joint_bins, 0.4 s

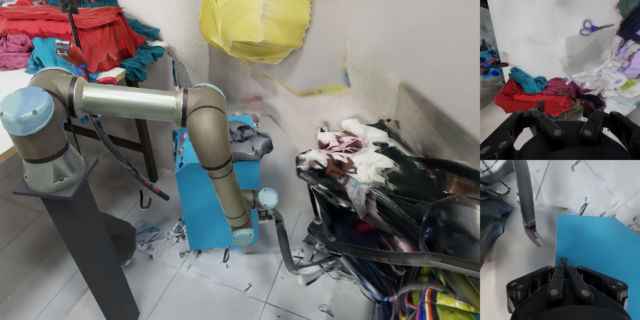R joints 12 10 67 -163 -51 -96, 421 -783 -503, 60 19 -78, -30 95 1, 0. L joints 72 -126 111 -103 -83 -14, 374 323 426, 48 -2 -88, 3 100 -1, 87. Camera -635 -864 652, 75 11 -65, 13 -99 -1

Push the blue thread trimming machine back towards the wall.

130 126 124 134 127 126 0 128 128 128 128 128 128 254
